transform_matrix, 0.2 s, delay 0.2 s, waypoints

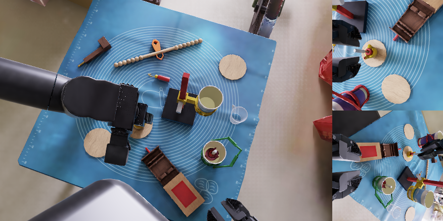R 199 -127 129, 38 55 -75, 83 -56 0, 21. L 329 183 92, 17 5 -98, -26 97 0, 23. Camera 165 10 941, 25 12 -96, 43 -90 0
right matrix: 0.420 0.826 0.376 0.199 0.616 -0.564 0.551 -0.127 0.667 0.001 -0.745 0.129; gripper: 0.021
left matrix: -0.950 -0.262 0.168 0.329 -0.257 0.965 0.048 0.183 -0.175 0.003 -0.985 0.092; gripper: 0.023

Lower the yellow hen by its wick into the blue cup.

right matrix: 0.418 0.826 0.379 0.199 0.613 -0.564 0.553 -0.127 0.671 0.001 -0.742 0.129; gripper: 0.022
left matrix: -0.949 -0.265 0.170 0.331 -0.261 0.964 0.048 0.182 -0.176 0.001 -0.984 0.094; gripper: 0.024
